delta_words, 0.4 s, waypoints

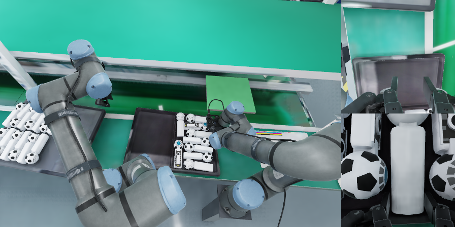R 271 1000 529, -22 98 1, 6 0 100, 48. L -276 661 521, 1 99 10, 12 -10 99, 37. Camera 1039, 2 82 57, 100 -2 0

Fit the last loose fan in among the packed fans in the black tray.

R left 5 up 148 near 15 tipaway 0 open 1 L right 0 close 1
